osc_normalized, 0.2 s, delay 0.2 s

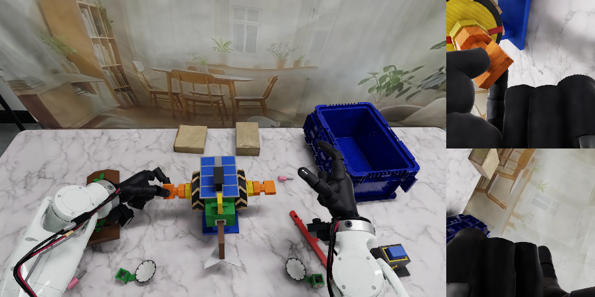R 476 -198 227, 58 79 20, -81 55 19, 91, tips -62 -92 199, -52 -220 200, -30 -137 94, -13 -136 82, 2 -128 80. L 499 128 113, -7 -99 -12, 75 2 -66, 11, tips -26 158 180, -16 163 175, -29 139 86, -18 136 76, 1 130 70. Camera 86 -10 715, 68 0 -73, -1 -100 0

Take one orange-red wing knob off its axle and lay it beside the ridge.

[0.000, 0.000, 0.000, 0.000, 0.000, 0.000, -1.00, 0.000, 0.000, 0.000, 0.000, 0.000, 0.000, 0.000, 0.000, 0.000, 0.000, 0.000, 0.000, 0.000, 0.000, 0.000, 0.002, 0.001, 0.005, 0.007, -0.224, -0.006, 0.96, 0.000, 0.000, 0.000, 0.000, 0.000, 0.000, 0.000, 0.000, 0.000, 0.000, 0.000, 0.000, 0.000, 0.000, 0.000]
